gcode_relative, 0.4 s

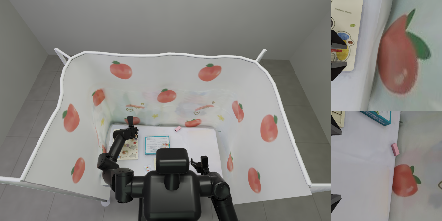R 251 -229 146, 80 12 -59, 14 -99 -1, 86. L 535 304 52, 48 7 -88, 15 -99 0, 20. Camera -112 40 1499, 51 -2 -86, -1 -100 1

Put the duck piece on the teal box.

T2 G91 G1 X5.3 Y12.3 Z-5.5 A0.2 B0.1 C0.7 S20.2
